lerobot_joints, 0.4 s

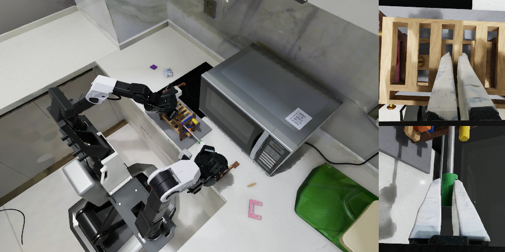R joints -6 112 -29 -48 55 -95, 365 -229 138, 57 76 -31, 49 -1 87, 16. L joints -50 139 -127 48 25 -44, 400 -15 142, 64 -2 -77, -2 -100 1, 8. Camera 37 -514 989, 35 39 -85, 74 -67 0
{"right_j1.pos": -6.4, "right_j2.pos": 111.5, "right_j3.pos": -29.1, "right_j4.pos": -48.0, "right_j5.pos": 54.6, "right_j6.pos": -95.3, "right_grip.pos": 16, "left_j1.pos": -50.0, "left_j2.pos": 139.2, "left_j3.pos": -126.5, "left_j4.pos": 47.9, "left_j5.pos": 25.2, "left_j6.pos": -43.6, "left_grip.pos": 8}

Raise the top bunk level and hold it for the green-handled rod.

{"right_j1.pos": -3.8, "right_j2.pos": 111.9, "right_j3.pos": -28.2, "right_j4.pos": -50.7, "right_j5.pos": 52.5, "right_j6.pos": -93.2, "right_grip.pos": 0, "left_j1.pos": -50.0, "left_j2.pos": 139.2, "left_j3.pos": -126.5, "left_j4.pos": 48.0, "left_j5.pos": 25.2, "left_j6.pos": -43.6, "left_grip.pos": 0}
